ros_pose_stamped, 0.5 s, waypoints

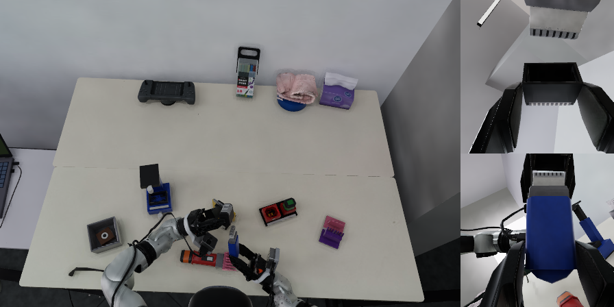R 234 -21 144, 44 77 47, 84 -16 -52, 40. L 305 11 236, 15 -86 48, 78 -20 -60, 45. Camera 26 -6 1099, 47 1 -88, 4 -100 1
right_pose: {position: {x: 0.2344, y: -0.0207, z: 0.1441}, orientation: {x: -0.502, y: -0.108, z: -0.572, w: 0.640}}
right_gripper: {position: 0.0399}
left_pose: {position: {x: 0.3048, y: 0.0111, z: 0.2362}, orientation: {x: 0.163, y: 0.482, z: -0.758, w: 0.408}}
left_gripper: {position: 0.0448}

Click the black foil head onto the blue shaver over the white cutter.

right_pose: {position: {x: 0.2341, y: -0.0203, z: 0.1443}, orientation: {x: -0.502, y: -0.110, z: -0.569, w: 0.642}}
right_gripper: {position: 0.0000}
left_pose: {position: {x: 0.2903, y: -0.0055, z: 0.2326}, orientation: {x: 0.245, y: 0.504, z: -0.717, w: 0.415}}
left_gripper: {position: 0.0000}
